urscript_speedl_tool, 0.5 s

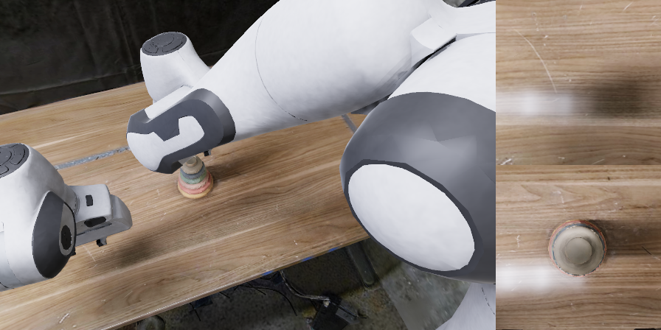R -123 601 446, 1 100 1, 94 -1 35, 57. L -312 635 256, 0 100 1, 93 0 36, 44. Camera 796, 0 82 57, 100 0 0

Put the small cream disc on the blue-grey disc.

halt
